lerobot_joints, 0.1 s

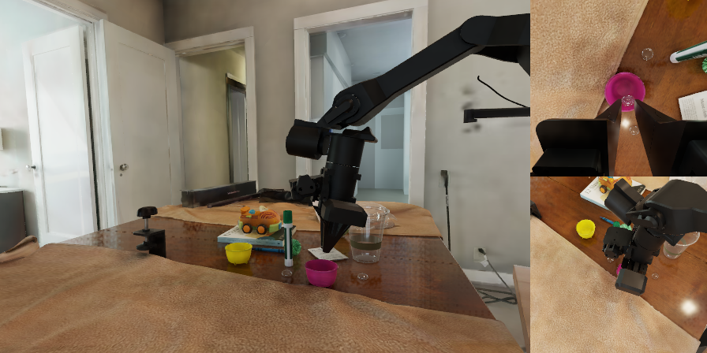R joints 7 113 87 -52 -5 -26, 409 66 72, 17 11 -98, 56 -83 1, 12. Camera 189 541 239, 59 -80 -8, -80 -59 -3
{"j1.pos": 7.1, "j2.pos": 113.3, "j3.pos": 86.5, "j4.pos": -52.5, "j5.pos": -5.1, "j6.pos": -26.5, "grip.pos": 14}

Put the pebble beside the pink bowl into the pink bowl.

{"j1.pos": 7.1, "j2.pos": 113.6, "j3.pos": 86.2, "j4.pos": -51.8, "j5.pos": -5.1, "j6.pos": -26.5, "grip.pos": 0}
